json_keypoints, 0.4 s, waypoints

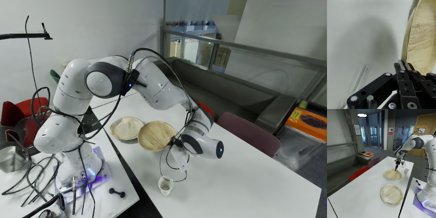R 431 -185 106, -14 76 -64, -11 63 77, 3. Camera 98 -564 771, 47 63 -61, 81 -59 2
{"arm": {"points": [447.7, -276.3, 182.9, 432.6, -192.6, 97.5, 430.2, -178.3, 114.8]}}

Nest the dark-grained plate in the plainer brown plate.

{"arm": {"points": [458.4, -106.3, 181.1, 413.0, -34.1, 96.1, 406.2, -23.1, 111.4]}}
